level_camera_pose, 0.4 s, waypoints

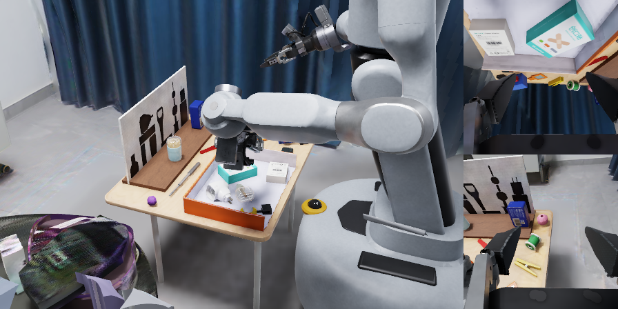R 100 545 1476, -87 46 18, 26 10 96, 73. L 19 644 1094, 12 71 70, -98 0 18, 79. Camera 756, -1 51 86, 100 1 0
R525636619413546518526510596073 L505661524512571570402500518079

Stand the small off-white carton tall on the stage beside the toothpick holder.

R525636619413546518525510596074 L525674520512571570402500518079
